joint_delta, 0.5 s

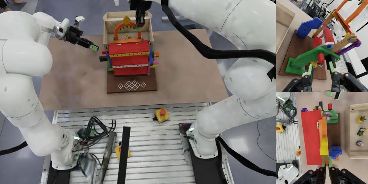R joints 15 -7 19 -100 13 98 -56, 418 -55 365, -5 18 -98, 100 2 -5, 9. L joints -52 16 58 -119 -68 78 94, 456 184 195, -36 -86 -35, -71 1 70, 40. Camera -193 -21 939, 43 -2 -90, -7 -100 -1

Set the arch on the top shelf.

R500497500496500503500513 L500500500500500500500499
